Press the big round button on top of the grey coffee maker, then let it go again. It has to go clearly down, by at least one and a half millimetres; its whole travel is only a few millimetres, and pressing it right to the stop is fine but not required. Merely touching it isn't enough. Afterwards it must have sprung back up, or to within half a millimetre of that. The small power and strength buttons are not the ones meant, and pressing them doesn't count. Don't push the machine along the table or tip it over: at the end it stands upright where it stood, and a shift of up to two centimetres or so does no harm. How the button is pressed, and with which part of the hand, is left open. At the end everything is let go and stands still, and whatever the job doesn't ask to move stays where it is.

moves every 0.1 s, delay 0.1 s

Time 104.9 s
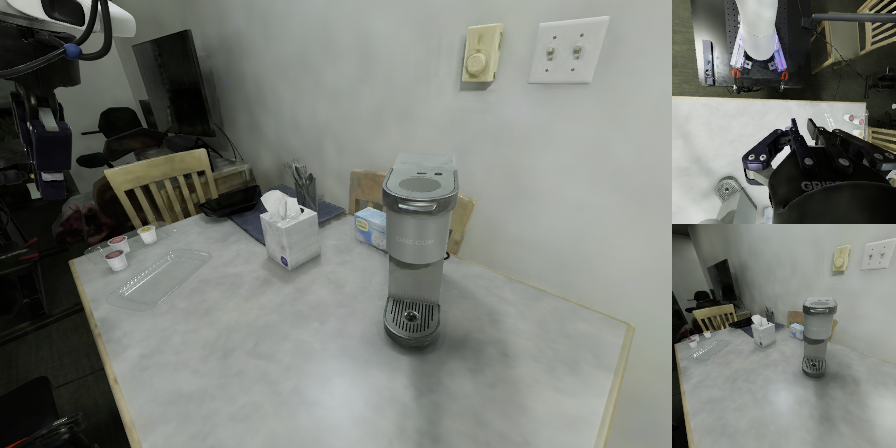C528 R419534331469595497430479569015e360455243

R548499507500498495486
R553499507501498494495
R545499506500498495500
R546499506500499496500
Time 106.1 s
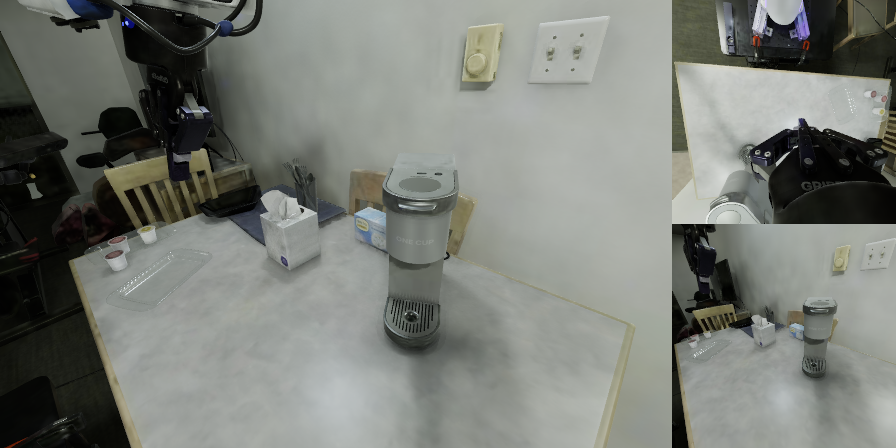C528 R455534337479598500429485569000e376452260

R549500506500498495500
R554500507500498494500
R545499505500498495500
R547500505500498495500
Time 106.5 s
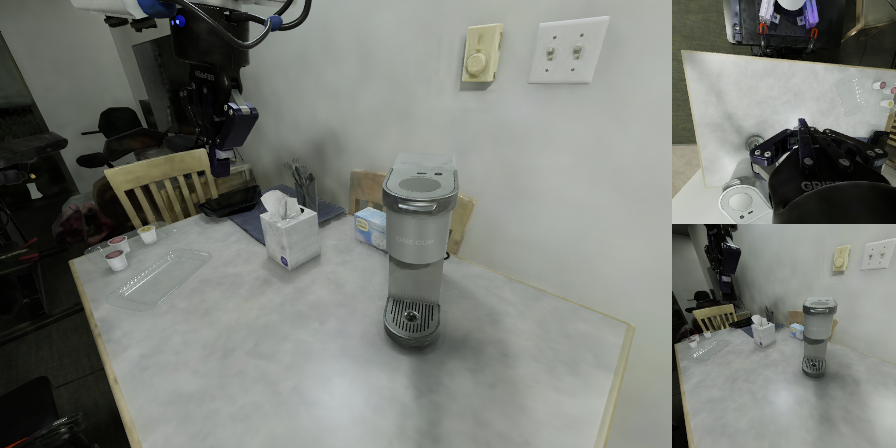C528 R467535339483599501428487569000e382453266

R549500506500498495500
R554500506500499494500
R546500505500499495500
R547501505500499495500
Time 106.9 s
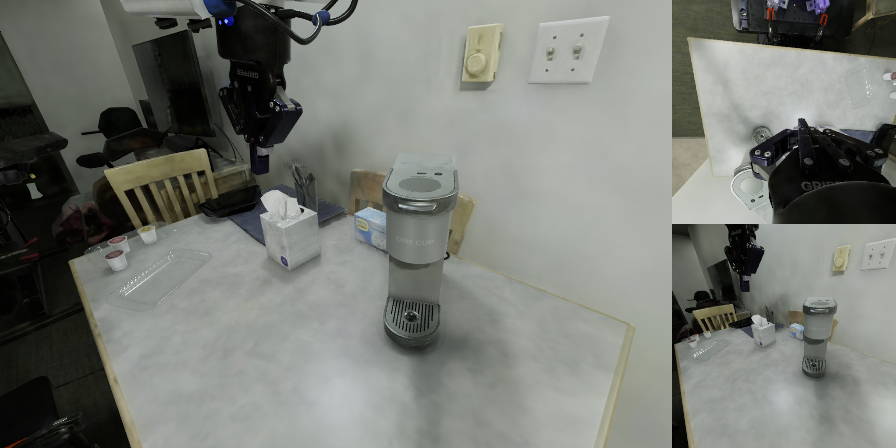C528 R479535340487599502428489569000e389454271

R549501507500498495500
R553501508500498494500
R545500506500498495500
R546501507500499495500
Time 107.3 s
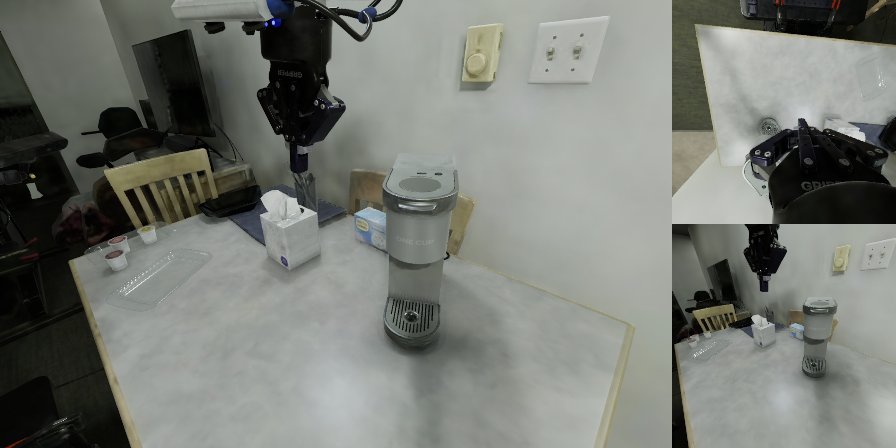C528 R491536342491600502428492568000e395457277

R549502508501499495500
R553502509501499495500
R545502507501499496500
R546503508501499496500
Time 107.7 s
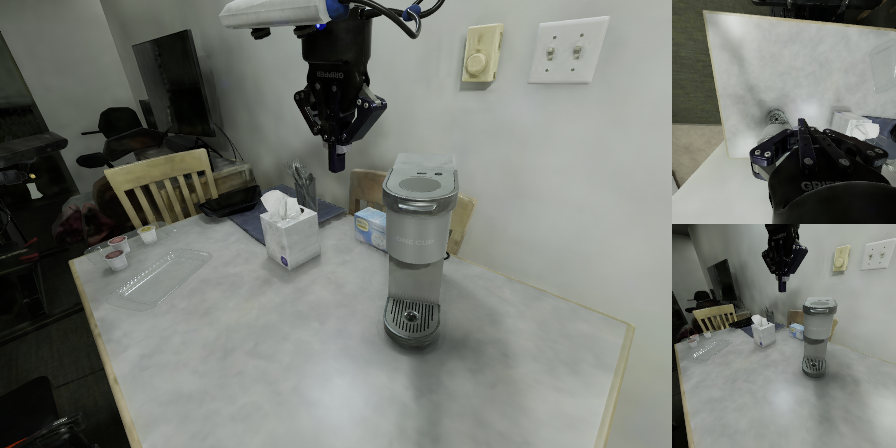C528 R504537343495600501428495569000e402460282

R548504510502498496500
R550504512503498496500
R543503511503499496500
R540505510503499497500
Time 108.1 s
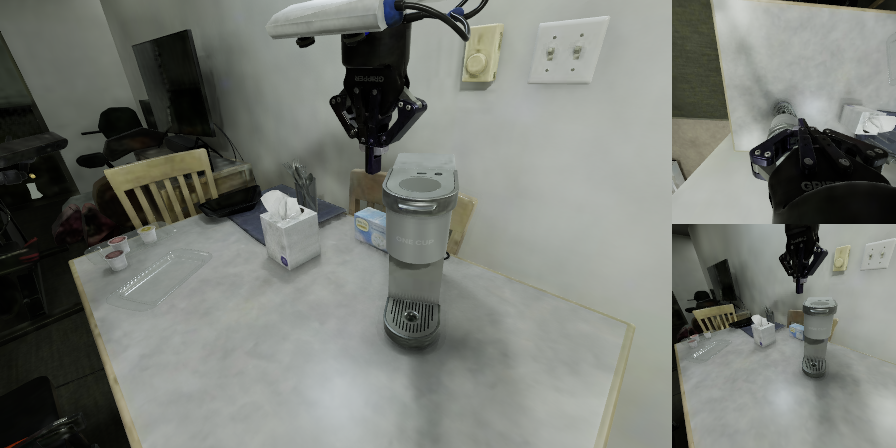C528 R515539345499600502427498569000e409465286

R535505509502499497500
R531504508502499497500
R528503508502499497500
R524502507503498498500
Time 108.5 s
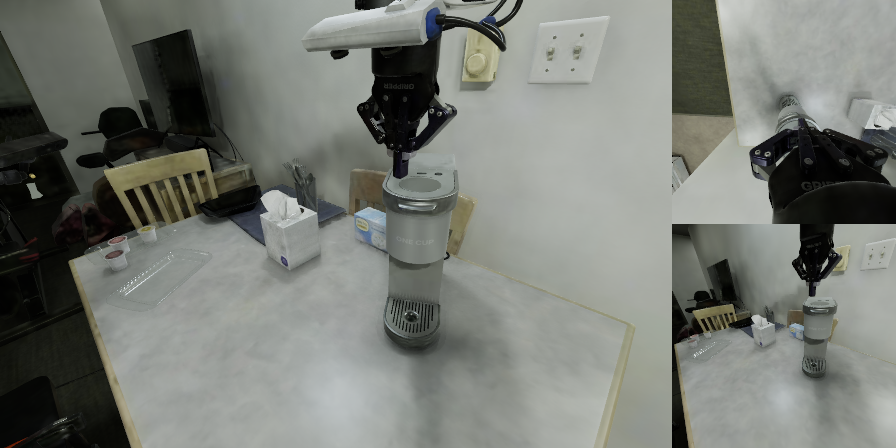C528 R523542346501600502427500569000e415469289

R520501506503498498500
R518500505503499498500
R516500504502499498500
R515500504502499498500
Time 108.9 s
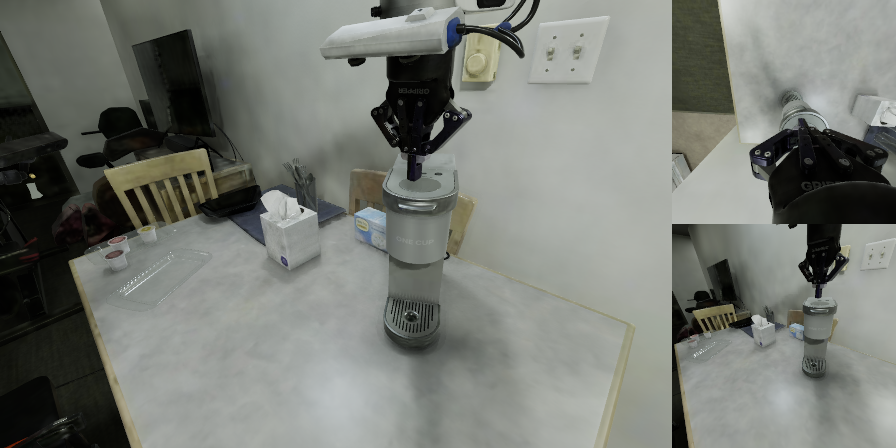C528 R528543347502600502427500569000e418472291

R515500505502499498500
R513500504502499499500
R511499503502498499500
R508498503
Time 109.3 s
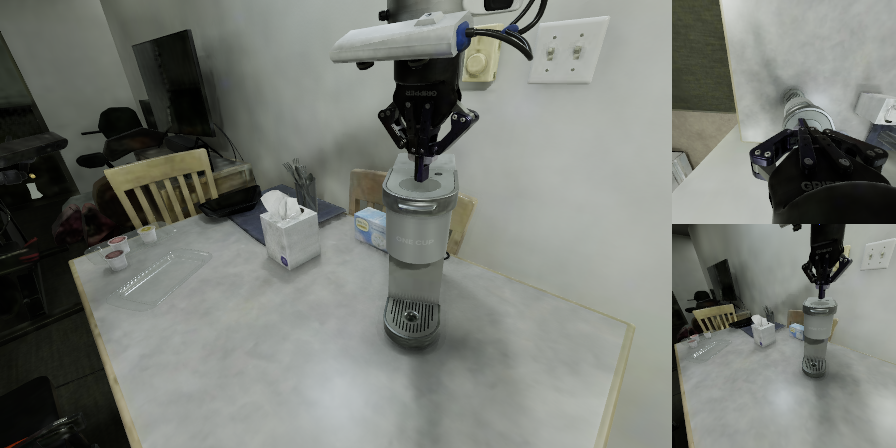C528 R530544347503600502427501569000e419473292

R506497502
R504496502
R504496502
R503497501
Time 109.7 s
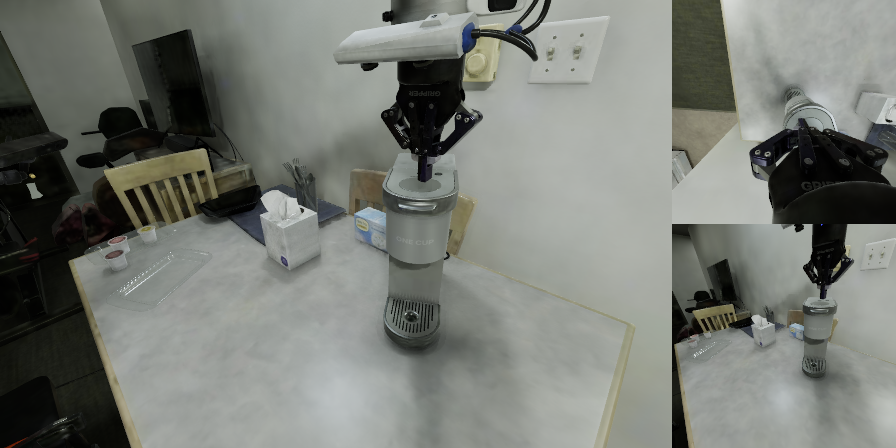C528 R531543348504600503427500568000e420474292

R502499500
hold
hold
hold
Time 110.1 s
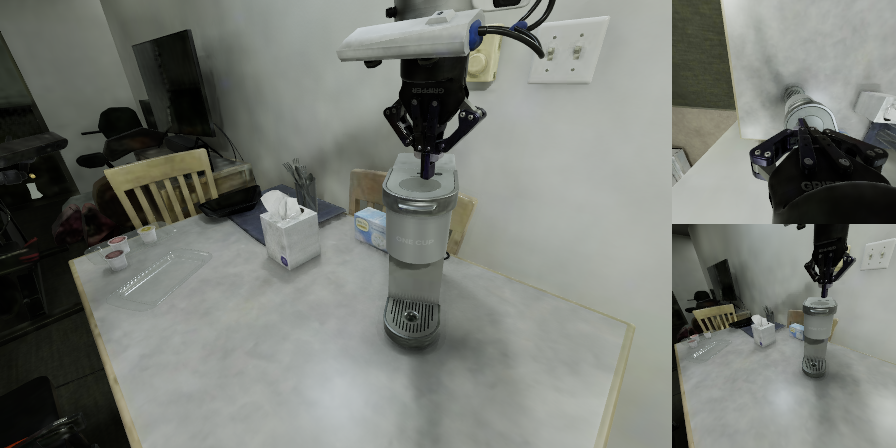C528 R532543348504600504426500567000e420475292

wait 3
R501504511
R501507520
R502509526
R502510527
R501508523
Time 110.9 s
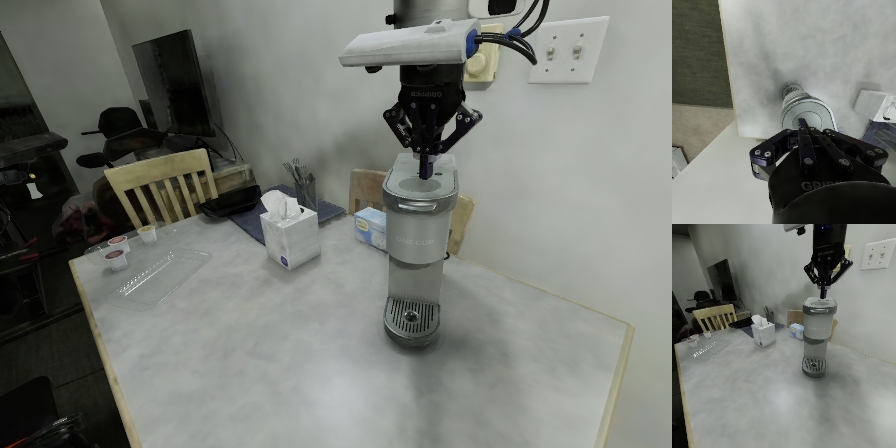C528 R532545353504600505425500566000e422477294

R500509515
R499509509500503501500
R498509505500503501500
R497508503500503501500
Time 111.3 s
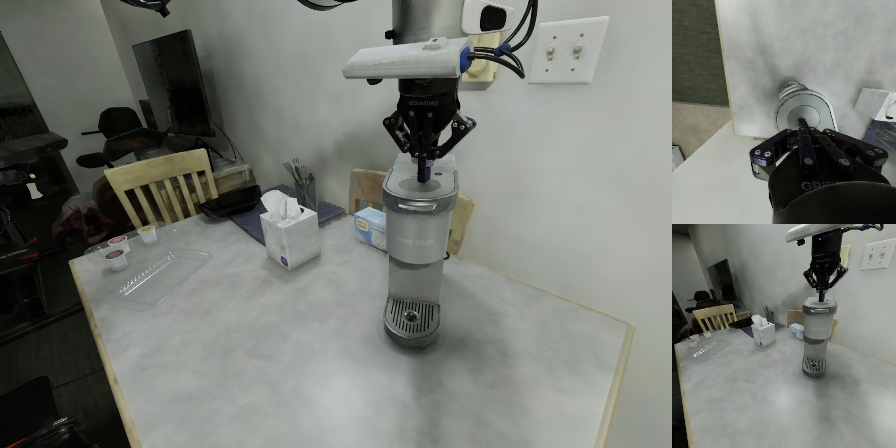C528 R533548356504600504425500566000e423479296

R497508504501503500500
R497509504501503500500
R497509504501503500500
R496508503501503500500
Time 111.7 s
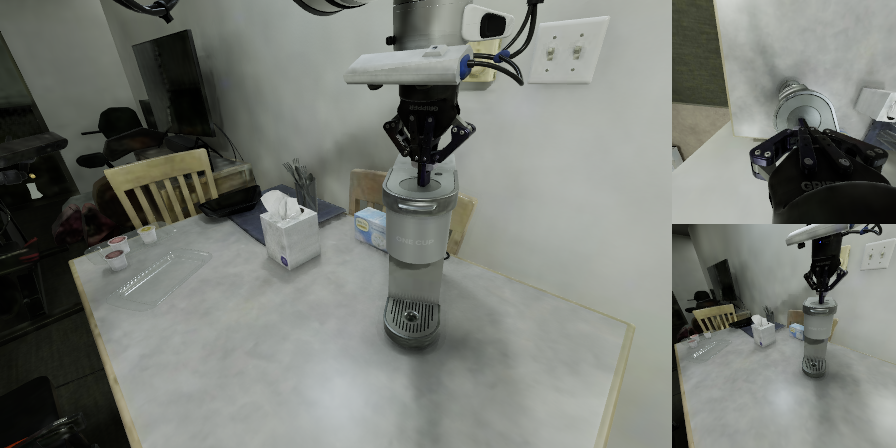C528 R533549357504600504425500566000e424480297

R496508503500503500500
R496508503500503500500
R496508503500503500500
R496508503500503500500
R495508502
R495508501
